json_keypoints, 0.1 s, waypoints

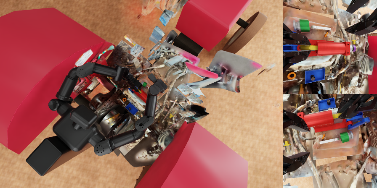R 588 -246 241, -7 -1 -100, 98 -18 -6, 65. L 500 -106 195, -3 -50 -87, -100 4 1, 16. Camera 324 -289 1586, 12 10 -99, 66 -76 0
{"right": {"points": [595.7, -244.5, 360.5, 545.9, -237.6, 243.4, 629.6, -253.4, 238.0]}, "left": {"points": [503.3, -46.5, 298.8, 481.5, -105.1, 194.9, 517.5, -106.7, 194.4]}}

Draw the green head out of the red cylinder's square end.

{"right": {"points": [595.6, -244.4, 360.8, 545.4, -237.2, 243.9, 629.6, -252.8, 238.3]}, "left": {"points": [501.5, -54.1, 298.0, 487.1, -114.6, 194.9, 507.1, -115.6, 194.7]}}
